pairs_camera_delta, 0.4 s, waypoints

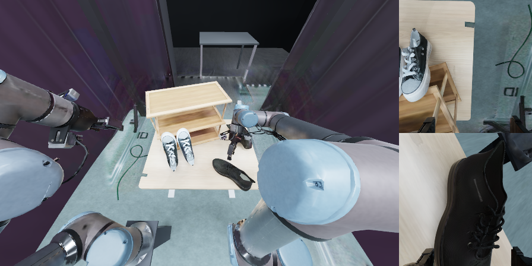R 196 152 713, -12 95 30, -46 22 -86, 87. L -356 -18 456, 0 20 98, -100 1 0, 88. Camera 763, 0 -62 -79

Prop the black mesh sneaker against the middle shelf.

R: position x=+2 y=+21 z=-62 rotation rx=+18.7 ry=+20.0 rz=-26.8 grip=-1
